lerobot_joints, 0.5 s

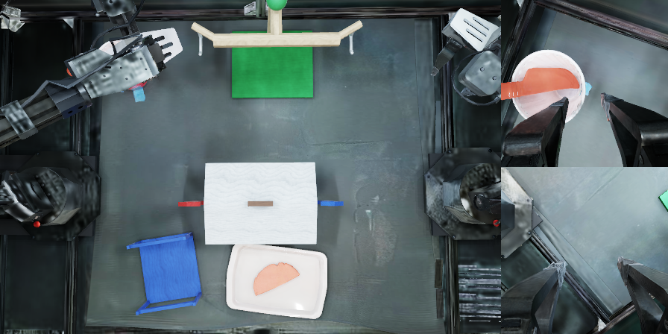R joints -73 -16 20 19 98 -124, 198 -335 228, -30 23 -93, 61 79 0, 53. L joints 35 3 17 32 73 -89, 286 245 141, 41 32 -85, 41 -90 -13, 33. Camera 5 0 900, 7 2 -100, -1 -100 -2
{"right_j1.pos": -72.6, "right_j2.pos": -16.2, "right_j3.pos": 19.5, "right_j4.pos": 18.9, "right_j5.pos": 98.5, "right_j6.pos": -123.6, "right_grip.pos": 83, "left_j1.pos": 35.3, "left_j2.pos": 3.3, "left_j3.pos": 16.8, "left_j4.pos": 32.1, "left_j5.pos": 72.7, "left_j6.pos": -88.6, "left_grip.pos": 53}

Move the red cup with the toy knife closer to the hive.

{"right_j1.pos": -73.8, "right_j2.pos": -15.6, "right_j3.pos": 17.8, "right_j4.pos": 19.5, "right_j5.pos": 100.4, "right_j6.pos": -124.2, "right_grip.pos": 84, "left_j1.pos": 36.2, "left_j2.pos": 3.7, "left_j3.pos": 15.0, "left_j4.pos": 33.2, "left_j5.pos": 74.0, "left_j6.pos": -89.6, "left_grip.pos": 52}
